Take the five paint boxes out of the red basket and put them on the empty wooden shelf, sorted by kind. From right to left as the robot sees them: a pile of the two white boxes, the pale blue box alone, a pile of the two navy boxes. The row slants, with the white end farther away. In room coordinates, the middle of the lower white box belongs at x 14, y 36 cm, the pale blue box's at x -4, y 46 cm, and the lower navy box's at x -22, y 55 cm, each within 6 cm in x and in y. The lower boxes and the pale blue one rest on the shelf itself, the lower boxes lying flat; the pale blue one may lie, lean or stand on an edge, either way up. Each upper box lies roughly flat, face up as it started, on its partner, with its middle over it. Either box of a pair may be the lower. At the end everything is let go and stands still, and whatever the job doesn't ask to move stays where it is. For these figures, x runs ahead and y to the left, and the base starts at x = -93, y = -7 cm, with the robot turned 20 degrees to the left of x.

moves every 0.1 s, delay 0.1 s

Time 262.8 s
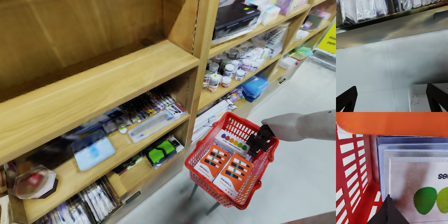C551 R619719361496600492424502565000e654578307 L425733242467587536586512549083e501642141 E466550

R492459513502500503500
R491456515503501502500
R486455518503501502500
R483456521503500502500
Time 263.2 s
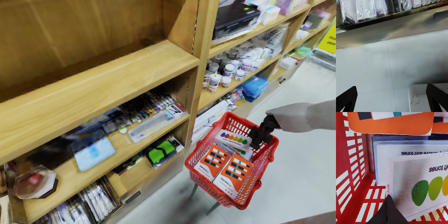C551 R615703365493600494424499566000e657567308 L425733242467587536586512549083e501642141 E466550

R479459524503500502500
R476462525503501502500
R473468527503501502500
R471472529503501503500
